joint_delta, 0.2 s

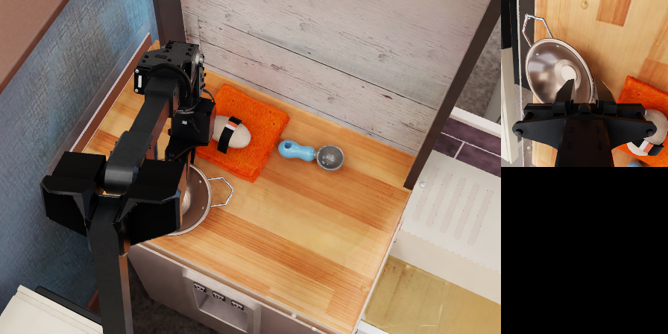R joints 21 26 5 4 80 96, 290 117 37, -39 -9 -92, 89 22 -40, 22. Camera -14 -139 861, 38 20 -91, 46 -89 0

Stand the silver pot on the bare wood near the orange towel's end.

R502502500501499499501
